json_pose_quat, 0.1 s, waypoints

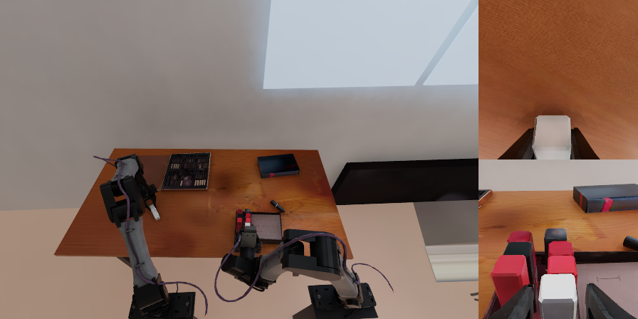R 240 4 72, 99 -9 -12, -9 -100 1, 32. L 383 433 19, -30 -19 -94, 55 -84 -1, 20. Camera -116 54 884, 66 -3 -75, -5 -100 0
{"right": {"position": [0.240, 0.004, 0.072], "rotation": [0.033, 0.748, -0.032, 0.663], "gripper": 0.032}, "left": {"position": [0.383, 0.433, 0.019], "rotation": [0.048, 0.943, 0.281, -0.171], "gripper": 0.020}}

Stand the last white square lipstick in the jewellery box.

{"right": {"position": [0.236, 0.005, 0.078], "rotation": [0.032, 0.750, -0.038, 0.660]}, "left": {"position": [0.382, 0.430, 0.034], "rotation": [0.047, 0.944, 0.280, -0.170], "gripper": 0.000}}
